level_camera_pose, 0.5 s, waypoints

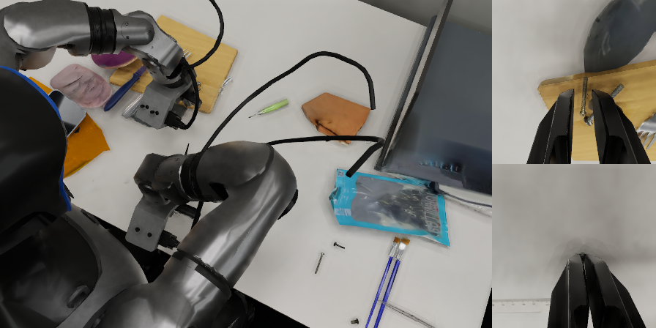R -123 744 195, -1 100 -1, -92 0 40, 3. L -109 720 392, 8 99 10, -84 1 54, 13. Camera 756, 0 94 35, 100 0 0
R469686299499600499408500540003 L473680348508599510416501554013

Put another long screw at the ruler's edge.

R469686299499600499408500540000 L472685348507599510416500554012
